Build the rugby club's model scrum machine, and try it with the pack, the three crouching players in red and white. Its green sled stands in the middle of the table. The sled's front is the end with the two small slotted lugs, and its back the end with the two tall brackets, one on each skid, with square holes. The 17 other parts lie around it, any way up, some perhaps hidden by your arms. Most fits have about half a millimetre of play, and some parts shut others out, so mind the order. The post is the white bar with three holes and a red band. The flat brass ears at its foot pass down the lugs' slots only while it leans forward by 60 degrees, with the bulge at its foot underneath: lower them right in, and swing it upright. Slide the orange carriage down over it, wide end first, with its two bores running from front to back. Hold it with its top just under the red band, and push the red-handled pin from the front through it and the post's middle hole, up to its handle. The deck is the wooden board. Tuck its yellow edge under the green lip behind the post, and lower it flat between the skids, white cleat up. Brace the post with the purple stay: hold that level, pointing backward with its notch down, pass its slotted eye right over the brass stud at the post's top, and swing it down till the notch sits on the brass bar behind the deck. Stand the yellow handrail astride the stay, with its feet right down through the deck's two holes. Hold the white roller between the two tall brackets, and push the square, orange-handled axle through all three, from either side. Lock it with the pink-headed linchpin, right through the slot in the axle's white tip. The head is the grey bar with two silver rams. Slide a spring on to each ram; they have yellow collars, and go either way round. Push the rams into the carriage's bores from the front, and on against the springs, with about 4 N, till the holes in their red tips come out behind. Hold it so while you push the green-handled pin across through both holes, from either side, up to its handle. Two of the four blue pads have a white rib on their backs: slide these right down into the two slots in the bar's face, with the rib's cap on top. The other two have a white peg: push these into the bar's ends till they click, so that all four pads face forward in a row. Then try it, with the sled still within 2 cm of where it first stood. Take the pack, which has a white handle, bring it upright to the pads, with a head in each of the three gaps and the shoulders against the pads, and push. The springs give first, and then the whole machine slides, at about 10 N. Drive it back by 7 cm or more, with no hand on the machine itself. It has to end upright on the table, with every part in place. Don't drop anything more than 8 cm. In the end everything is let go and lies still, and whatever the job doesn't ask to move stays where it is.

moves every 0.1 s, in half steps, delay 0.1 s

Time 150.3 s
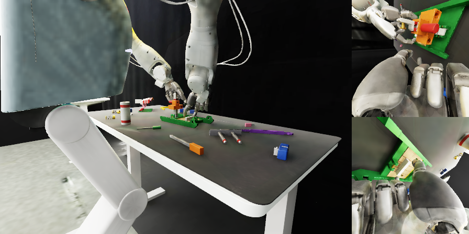C511 R517540465468593515430487430064e515430388 L508527496528549418524580556023e422435502

R502494498
R502494498
R504492499
R504492499
R502494498
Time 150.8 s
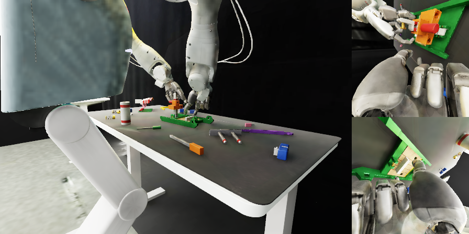C511 R518539465468593515430487430064e515429388 L508527496528549418524580556023e422435502

R502494498
R502496498
hold
hold
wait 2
R507468495500500500460
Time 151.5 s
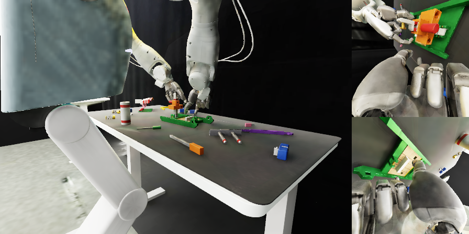C511 R518538465468593515430487430064e515426386 L508527496528549418524580556023e422435502

R516438493500500500460
R533440487502500498484
R544454476
R526476483
R507494495
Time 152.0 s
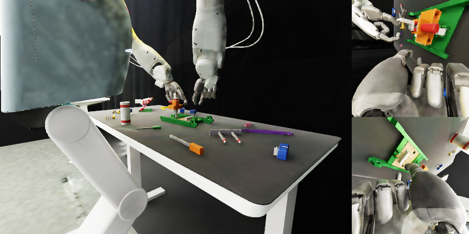C511 R525525461468593516430488430023e516420381 L508527496528549418524580556023e422435502

hold
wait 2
R513506495499500496500e500502502
R548524477495498485500e501508504
R591542456490494469500e503518507
R624554434487490456500e502524509
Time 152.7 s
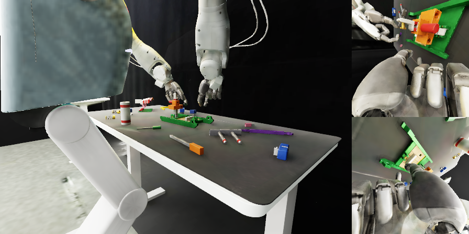C511 R536530456480597511430494429023e516421381 L508527496528549418524580556023e422435502

R646554418482484449500e502528511
R652544407478476446500e502532511
R647530404475470446500e502532509
R633516409472466449500e500532508
R614504424474466456500e500530508
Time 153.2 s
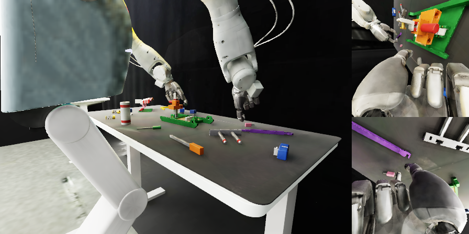C511 R576540431529595492451508413023e517429383 L508527496528549418524580556023e422435502

R590498439475468464500e500526508
R562496458481474476500e499520506
R536496477489484485500e500512502
R512498492495494495500e500504500
hold
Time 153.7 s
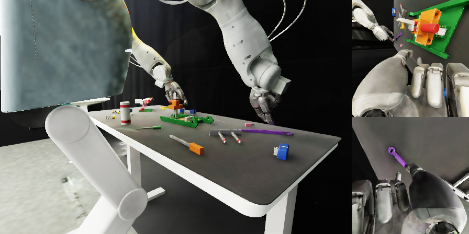C511 R591539421550586486470502405023e517434384 L508527497528549418524580556023e422435502

hold
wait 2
R502508500500500498496
R504514499
R502516500502502500500
R502514500
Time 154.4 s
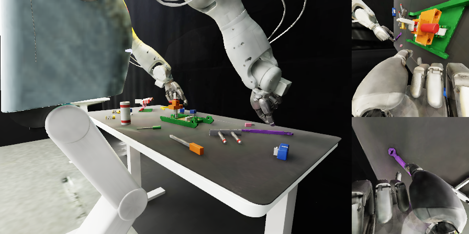C511 R591542421550585486469503405022e517436384 L508527497528549418524580556023e422435502

R502512498
R502510500
R502508500500500498500
R502508500
R502508502
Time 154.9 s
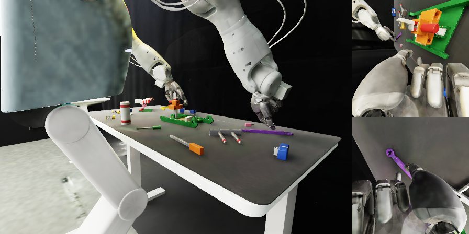C511 R592544420551585486469503405022e517439384 L508527497528549418524580556023e422435502

R502508502
R502508500
R500508500
R500508500
R502506500
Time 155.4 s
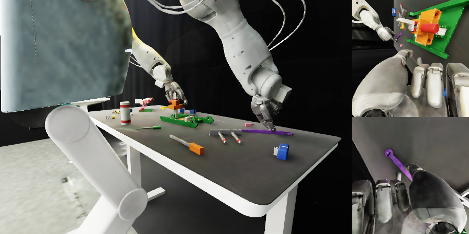C511 R592546420551585486469503405022e517442384 L508527496528549418524580556023e422435502

R502506500
R500508500
R500508500
R502508502
R502506502
